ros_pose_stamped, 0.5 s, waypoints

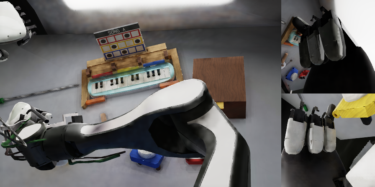R 326 238 56, -22 12 -97, -49 -87 0, 88, tips 33 132 71, 39 15 80, 22 76 5, 36 77 -8, 48 76 -26. L 520 358 191, -1 -1 -100, 83 -55 0, 31, tips 37 -95 65, 37 -37 68, 23 -70 6, 37 -68 -8, 51 -65 -21. Camera 6 -211 719, 56 29 -77, 20 -96 -22
right_pose: {position: {x: 0.3257, y: 0.2382, z: 0.0562}, orientation: {x: -0.959, y: 0.253, z: 0.123, w: 0.031}}
right_gripper: {position: 0.0885}
right_thumb: {thumb_x: 0.0329, thumb_y: 0.1317, thumb_z: 0.0715}
right_index: {index_x: 0.0387, index_y: 0.0147, index_z: 0.0800}
right_middle: {middle_x: 0.0224, middle_y: 0.0763, middle_z: 0.0054}
right_ring: {ring_x: 0.0356, ring_y: 0.0770, ring_z: -0.0079}
right_little: {little_x: 0.0479, little_y: 0.0758, little_z: -0.0259}
left_pose: {position: {x: 0.5201, y: 0.3576, z: 0.1908}, orientation: {x: 0.881, y: 0.473, z: -0.005, w: 0.002}}
left_gripper: {position: 0.0314}
left_thumb: {thumb_x: 0.0369, thumb_y: -0.0952, thumb_z: 0.0652}
left_index: {index_x: 0.0369, index_y: -0.0370, index_z: 0.0675}
left_middle: {middle_x: 0.0231, middle_y: -0.0699, middle_z: 0.0056}
left_ring: {ring_x: 0.0374, ring_y: -0.0681, ring_z: -0.0084}
left_little: {little_x: 0.0508, little_y: -0.0654, little_z: -0.0212}

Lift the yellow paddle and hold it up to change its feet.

right_pose: {position: {x: 0.3244, y: 0.2391, z: 0.0548}, orientation: {x: -0.959, y: 0.252, z: 0.123, w: 0.031}}
right_gripper: {position: 0.0294}
right_thumb: {thumb_x: 0.0354, thumb_y: 0.1225, thumb_z: 0.0717}
right_index: {index_x: 0.0405, index_y: 0.0233, index_z: 0.0797}
left_pose: {position: {x: 0.5203, y: 0.3599, z: 0.1908}, orientation: {x: 0.881, y: 0.474, z: -0.004, w: 0.000}}
left_gripper: {position: 0.0379}
left_thumb: {thumb_x: 0.0369, thumb_y: -0.0950, thumb_z: 0.0651}
left_index: {index_x: 0.0369, index_y: -0.0377, index_z: 0.0673}
